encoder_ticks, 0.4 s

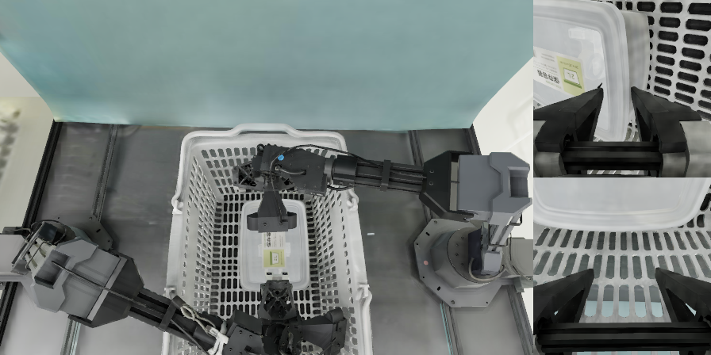R joints -14 24 -12 -12 75 -104, 156 -8 125, 21 1 -98, -5 100 0, 55. L joints -22 40 -26 33 91 -26, -77 -22 94, 59 0 -81, -81 1 -59, 26. Camera -142 8 840, 40 -2 -92, 0 -100 2
1884,2326,1909,1914,2896,866,55,1799,2509,1749,2429,3082,1754,26

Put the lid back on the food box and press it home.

1888,2326,1914,1913,2895,870,55,1806,2510,1758,2436,3084,1748,36
